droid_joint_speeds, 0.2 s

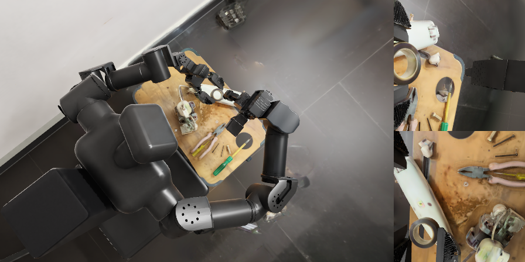R joints -62 -32 61 -86 20 -56 85, 414 -46 202, -5 27 -96, -20 94 27, 72. L joints -4 27 -18 -122 -6 44 -60, 400 39 146, 25 -77 -59, -95 -31 1, 56. Camera 126 -145 1460, 8 9 -99, 77 -64 0

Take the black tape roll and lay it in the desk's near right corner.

[-0.21, 0.33, 0.21, 0.43, -0.02, -0.40, -0.01, 0.13, -0.07, -0.08, -0.14, -0.01, -0.07, 0.10, 0.06, 0.52]
